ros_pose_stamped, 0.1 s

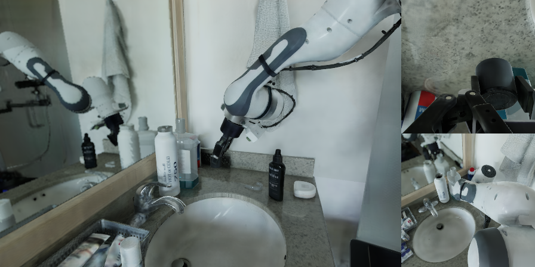R 635 -219 105, 40 6 -91, -12 99 1, 43. Camera 264 448 402, 54 -81 -25, -84 -55 -3
pose: {position: {x: 0.6353, y: -0.2195, z: 0.1055}, orientation: {x: -0.056, y: 0.977, z: 0.017, w: 0.207}}
gripper: {position: 0.0427}

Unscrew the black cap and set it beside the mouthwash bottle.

pose: {position: {x: 0.6477, y: -0.2231, z: 0.0699}, orientation: {x: -0.055, y: 0.975, z: 0.012, w: 0.215}}
gripper: {position: 0.0322}
